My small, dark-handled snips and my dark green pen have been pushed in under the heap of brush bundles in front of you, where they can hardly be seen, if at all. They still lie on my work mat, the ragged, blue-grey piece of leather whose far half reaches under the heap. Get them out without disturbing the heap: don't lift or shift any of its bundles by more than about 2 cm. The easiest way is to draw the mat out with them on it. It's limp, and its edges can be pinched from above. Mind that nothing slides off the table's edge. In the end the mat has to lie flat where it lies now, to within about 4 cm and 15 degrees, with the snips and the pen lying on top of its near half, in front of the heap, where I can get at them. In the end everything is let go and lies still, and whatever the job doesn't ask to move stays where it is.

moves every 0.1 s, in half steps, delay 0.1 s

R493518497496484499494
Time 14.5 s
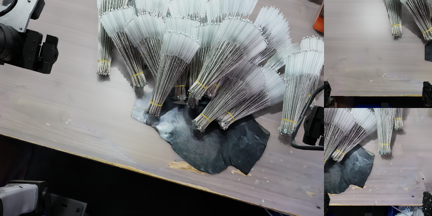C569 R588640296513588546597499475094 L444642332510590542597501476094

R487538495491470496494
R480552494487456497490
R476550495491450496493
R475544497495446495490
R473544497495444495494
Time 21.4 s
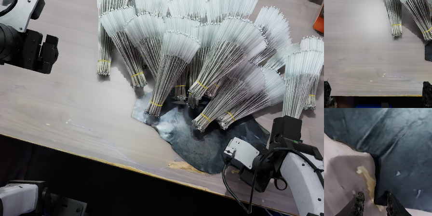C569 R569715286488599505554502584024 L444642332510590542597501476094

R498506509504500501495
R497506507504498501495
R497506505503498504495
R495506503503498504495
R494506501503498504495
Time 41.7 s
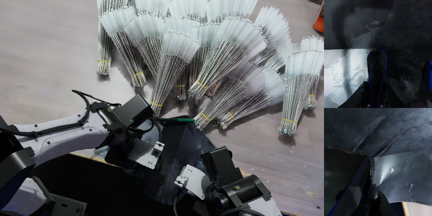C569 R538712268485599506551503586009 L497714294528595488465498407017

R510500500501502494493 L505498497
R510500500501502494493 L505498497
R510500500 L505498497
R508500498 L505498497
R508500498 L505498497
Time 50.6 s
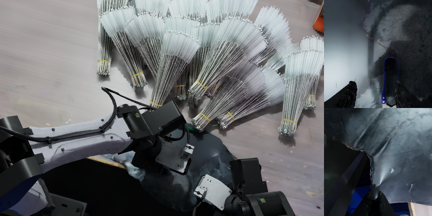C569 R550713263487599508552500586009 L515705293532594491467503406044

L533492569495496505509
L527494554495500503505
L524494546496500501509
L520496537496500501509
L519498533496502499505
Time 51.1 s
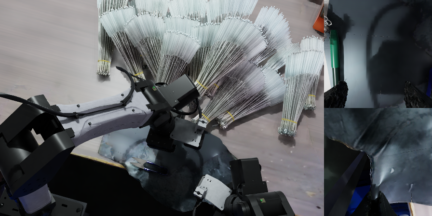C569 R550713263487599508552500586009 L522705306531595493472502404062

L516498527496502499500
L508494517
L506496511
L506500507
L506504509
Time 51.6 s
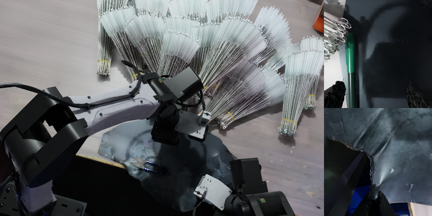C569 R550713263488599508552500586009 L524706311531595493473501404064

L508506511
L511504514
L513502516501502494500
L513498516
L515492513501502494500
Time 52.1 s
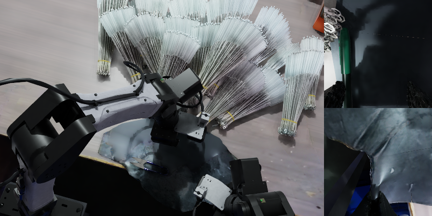C569 R550713263488599508552500586009 L523710311528596491473499404064

L515490513501502494500
L513490512501502494500
L513488512501502494500
L513488512501502494500
L512490510501502494500
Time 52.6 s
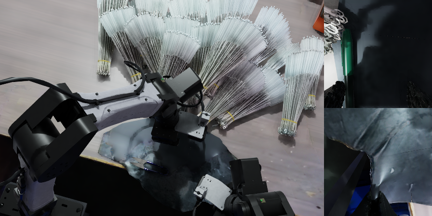C569 R550713263488599508552500586009 L524710312529595491473499404064

L507494505
hold
hold
hold
hold
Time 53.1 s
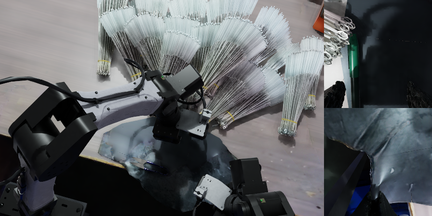C569 R550713263488599508552500586009 L525709312531595490472499404064

hold
L498508502
L494516501
L492524500
L489532496
L486540491
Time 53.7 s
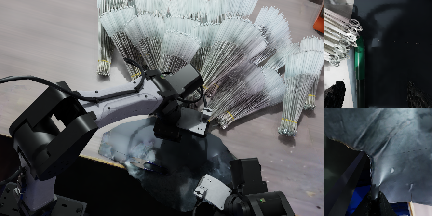C569 R550713263488599508552500586009 L526709314533594492472502404064

L485544487
L485534489
L485524489
L485516489499500504495
L485516487497500505495
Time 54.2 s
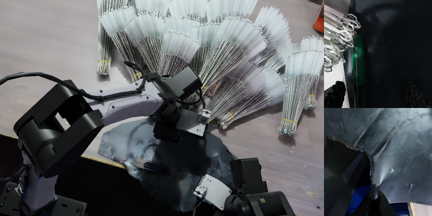C569 R550713263488599508552500586009 L526713314533594492472502404063

L483516487497500505494
L483516487497500505494
L485512487497500505494
L487508488497500505494
L487508486497500505494
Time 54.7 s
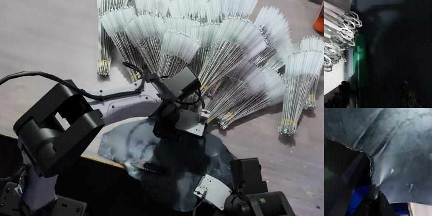C569 R550713263488599508552500586009 L526714315534594493473502404053

L485508489497500507494
L485508487495500507494
L483508487496500509494
L483508485496500509494
L482508483496500509494
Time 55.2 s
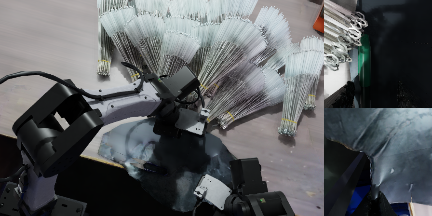C569 R550713263488599508552500586009 L526714316535593494473504404045

L484508483494500509494
L484508483494502509494
L484508481493502507494
L484508481493502507494
L486508480493502507494
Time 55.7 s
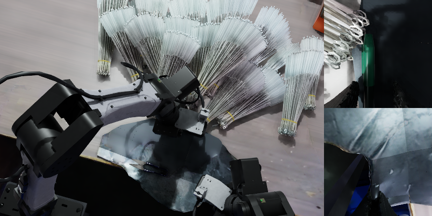C569 R550713263488599508551500586009 L526714316535594495473505404036

L486508480491502508494
L486508480491502508494
L486508480491502508494
L486508480491502508494
L485508479491502508494
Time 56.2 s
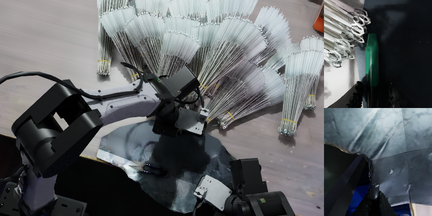C569 R550713262488599507551500586009 L526714316535594496474505404027

L487508478491502508494
L487508478489502508494
L487508476489502506494
L487508476489502506494
L486508474489502506494
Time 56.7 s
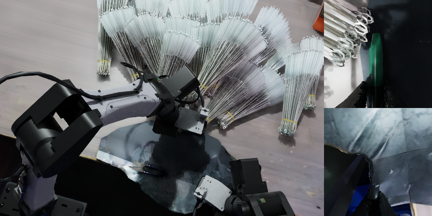C569 R550713262488599507551501586009 L526714317535594497474506404019

L486508474487502507494
L486508472487502507494
L486508472487502507495
R499498504 L486508470487502507495
R499498504 L488508470487504507495
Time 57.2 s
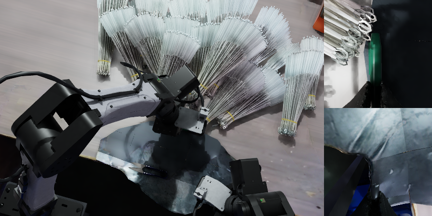C569 R550713262488599506551501586009 L526714317534594498474507404011

R499500504 L487508468487504507495
R499498504 L487508468485504507495
R499498504 L487508468485504507495
R499498504 L486488460485504507507
R499498504 L482468455487504507500
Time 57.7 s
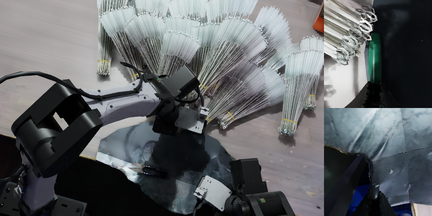C569 R550713262488599506551501586009 L526714317534594498474507404010

R499498504 L480446443487502507500
R499498504 L483426438489504504500
R498498509 L496430450491504498500
R498498509 L501450457491506498500
R498498509 L503474465489506498500
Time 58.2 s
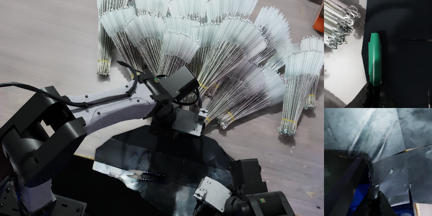C569 R550713261488599505550502586009 L523707313531595497476505403010

R500498508 L504484471490506500500
R500498510 L504484471490506500500
R500498510 L504484471490506500500
R500498508 L504484471490506500500
R500498508 L504484471489506498500
R500498508 L504484471489506498500
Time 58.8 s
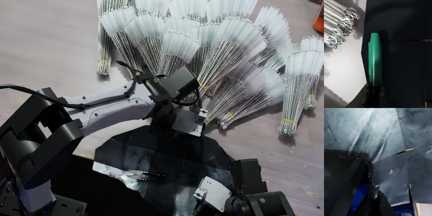C569 R550713261488599505551502586009 L522706313531595497476505403010

R500498508 L504484471490506500500
R500498508 L504484471490506500500
R500498508 L504484471489506498500
R500498508 L504484471489506498500
R500498508 L505492476489506498500
R500498508 L509498482489506498500
R500498508 L510504488489506498500
R500500508 L511512492489506498500
R499500506 L512518498489506498500
R499500506 L515522501491508498500
R499500506 L519518504491508498500
R499500504 L522514506493508495500
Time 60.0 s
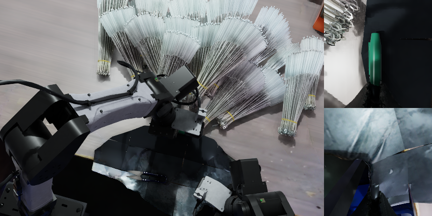C569 R550713261488599506551502586009 L522709314529595496477503403010

R499500504 L522510508494508493500
R499500504 L524506509496508491500
L527502513498510490500
L530500516498510488500
L531500520498510490500
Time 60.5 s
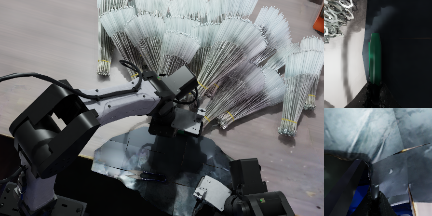C569 R550713262487599506551501586009 L522713315527596494476500403010

L531500520498508490500
L531500522500506490500
L530498526502506489500
L531498530502506489500
L532500536504506491500
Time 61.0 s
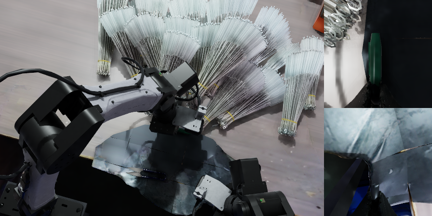C569 R549713262487599507552501586009 L522714316527596490475497403010

L532500534506504491500
L531498532508504488500
L529498531508504488521
L529498531508504488521
R502500498 L530498537510502488513
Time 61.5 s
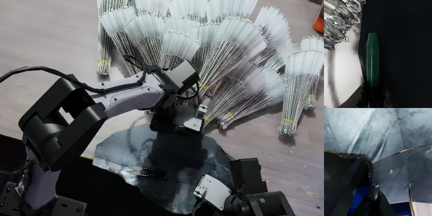C569 R549713263487599507552501585009 L522714315527595486473494404024

R503500495 L534498546516500489500
R503500495 L534498546516498489500
R503500495 L534498546516498489500
R503500495 L534498546516498487500
R503500495 L534498546516498487500
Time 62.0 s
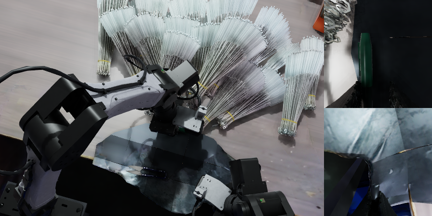C569 R549713263487599507552501585009 L522714315526595485472492404030

R503500495 L534498546516498487500
R501500496 L534498546516498487500
R501500496 L531500543516498489500
R503500495 L531498541516498489500
R501500496 L530498539516498489500
R501500496 L527496539514498489500
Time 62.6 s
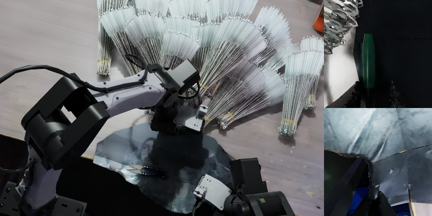C569 R549713263487599508552500586009 L523714316527595485472493404030

R503502493 L523496534512498491500
R500502492 L521496530512498491500
R500502488494498501493 L517496523511500492500
R500502488494498501493 L515496521509500494500
R500502488494498501493 L514496520509500494500
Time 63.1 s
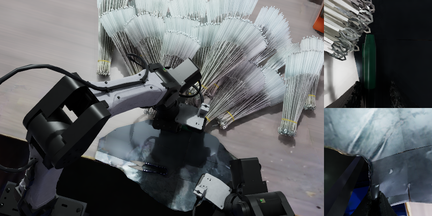C569 R550713264488599510552498586009 L525714317528595487472495404030

R500502488492500502493 L514496518509500494500
R500502488492500502493 L514496518509500494500
R500502488494500501493 L514496518507500494500
R500502488494500501493 L513496516507500494500
R500502488494500501493 L511496516507500494500
R500502488494500501493 L511496516507500494500
R500502490 L511496516507500494500
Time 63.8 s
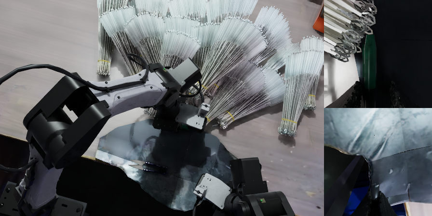C569 R550713264488599510551498586009 L525714317529595488472496404030

R500502490 L511496516507500494500
R498502490 L511496516507500494500
R498502490 L511496516507500494500
R498502490 L511496516507500494500
R500502490 L511496516507500494500
R500502490 L511496516507500494500
R498502492 L511496516507498494500
R500502492 L511496514507498494500
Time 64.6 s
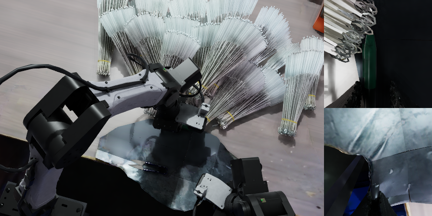C569 R550713264487599509551498586009 L525714318529595488472496404030

R500502492 L511496514507498494500
R500500492 L511496514507498494500
R501500494 L511496514507498494500
R501500494 L511496514507498494500
R501500496 L509496514507498496500
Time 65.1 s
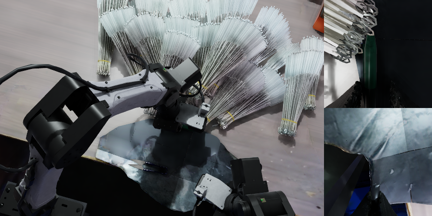C569 R550713264487599509551499586009 L525714318529595488472496404031

R501500496 L509496512505498497500
L506496511
L504498507
L501498506
L499498504
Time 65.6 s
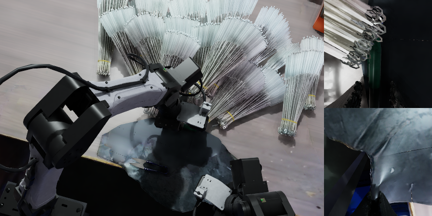C569 R550713263487599508551500586009 L527714319531594490472499404031

hold
L496498501
L496498501
L496496501
L496492501
L495494495
L493494487
L490494480
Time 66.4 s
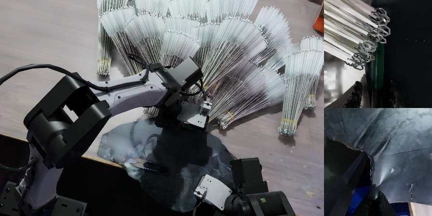C569 R550713263487599507551500586009 L527714319532594490472500404031

L488494474
L485494468
L482494463
L479494457
L478496452495502503500
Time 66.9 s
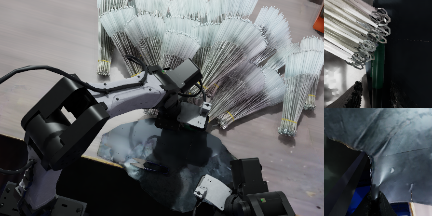C569 R550713263487599507551500586009 L527714319533594494473503404031

L480496453493502504500
L477496450491502506500
L476498444489504506500
L476498442489504506500
L474498436487504507500
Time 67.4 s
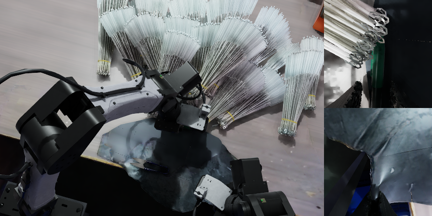C569 R550713263487599507551500586009 L527714319534594498474507404031

L472500432485504507500
L472500432483504508500
L473500438483504508500
L474500442483504508500
L474500444483504508500
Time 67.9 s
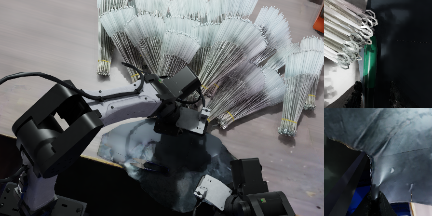C569 R550713263487599507551501586009 L527714317534594499474508404031

L474500444483504508500
L474500444483506508500
L477500450485506507500
R500500508 L479500457485504505500
R499500513 L482500465485504505500
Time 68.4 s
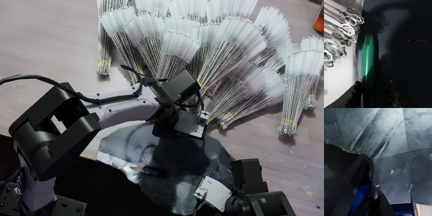C569 R550713261487599505551502586009 L525714315533594498474507404031

R499500513 L486500470487504505500
R499500513 L491498475488504502500
R499500515 L494498479490502502500
R499500515506500501493 L496498482492502502500
R497500517506500501493 L499498486494502499500
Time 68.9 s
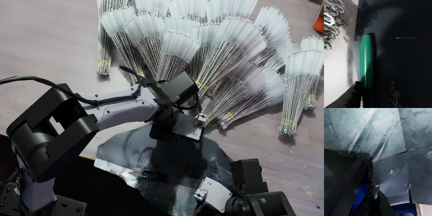C569 R550713260487599504551503586009 L523714312531595495474503404031

R497500517506502501493 L501498487494502499500
R497500517506502501493 L504498489495502497500
R497500517506502501493 L504498491495502497500
R499500516506502501493 L504498491
R499500515506502501493 L504498491495502497500
R497498515506502501493 L504498491
R497498515506502501493 L505498493
R499498515506502501493 L505498493
R499498515506502501493 L505498493
R499498515506502501493 L507498493
R497498515506502501493 L507498493
R499498515506502501493 L508496498
R499498515506502501493 L509496504
R499498515506502501493 L510496510
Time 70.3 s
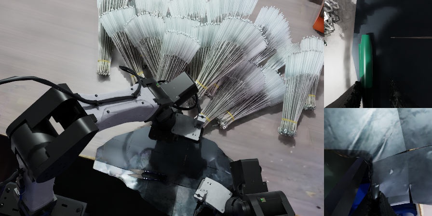C569 R550713260487599503551504586008 L523714312530595494474502403031

R497498515506502501493 L514496518
R499498515506502501493 L517498523
R499498515506502501493 L521502530
R499498515506502501493 L522506536
R497498513506502501493 L523510542505502497500
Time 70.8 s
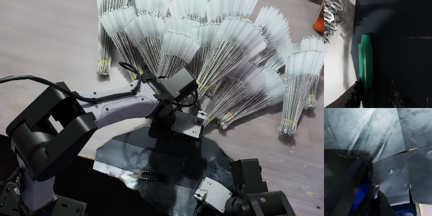C569 R550713260487599504551503586008 L522712312530595490474498404031

R499498513 L524510546507502496500
R498498511 L524508548507502496500
R500498508 L524504548509502494500
R499498506 L523500550511500494500
R499498506 L525494552513500493500
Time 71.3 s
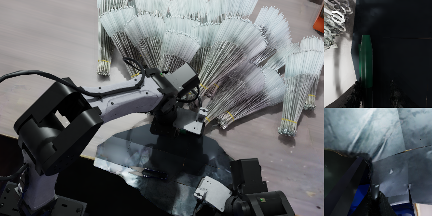C569 R550713261487599505551502586008 L523712313528595486473494404031

R499498506 L525488554513500493500
R499498506 L525484554515500493500
R499498506 L525480554517500492500
R499498506 L524486556519498492500
R499498506 L524492556519498492500
